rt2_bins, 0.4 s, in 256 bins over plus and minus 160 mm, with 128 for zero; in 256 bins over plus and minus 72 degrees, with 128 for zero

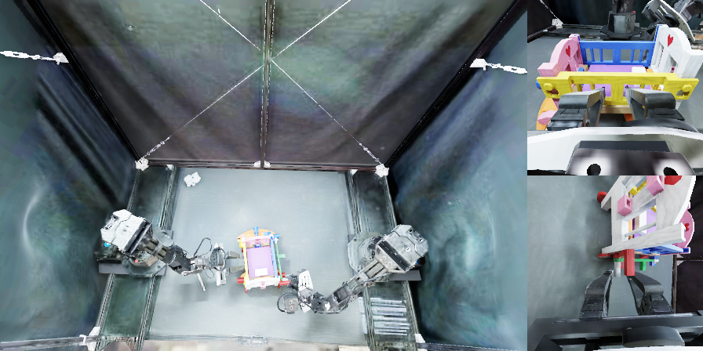R -105 -112 57, 42 58 -70, 80 13 59, 22. L -47 63 97, 14 -95 -27, -99 -15 1, 26. Camera -262 9 1215, 47 -1 -88, 2 -100 2

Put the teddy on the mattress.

0 121 118 141 128 127 128 161 128 145 133 128 129 129 147
